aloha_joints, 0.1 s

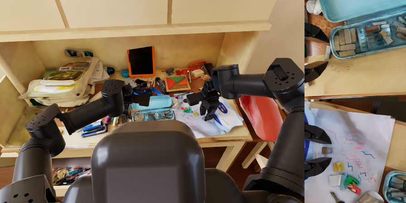R joints 66 -144 -37 -81 -33 9 54, 529 -292 24, 0 0 -100, 96 27 0, 33. L joints -74 27 -83 -83 -14 48 -84, 531 117 15, 1 0 -100, -99 15 -1, 45. Camera -65 -8 803, 68 -1 -74, -4 -100 -3
[-1.294, 0.468, -1.452, -1.453, -0.248, 0.830, -1.458, 0.48, 1.157, -2.505, -0.640, -1.405, -0.584, 0.158, 0.943, 0.35]

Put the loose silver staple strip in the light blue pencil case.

[-1.281, 0.463, -1.452, -1.438, -0.248, 0.822, -1.444, 0.46, 1.191, -2.510, -0.643, -1.383, -0.581, 0.151, 0.928, 0.34]
